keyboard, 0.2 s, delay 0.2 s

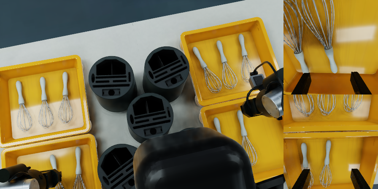R 382 942 174, 2 100 4, 98 -3 17, 63. L -319 1011 -50, 6 99 13, -99 8 -15, 63. Camera 1097, 0 97 23, 100 0 0

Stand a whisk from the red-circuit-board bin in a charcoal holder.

L> d1 f1 s1 q3
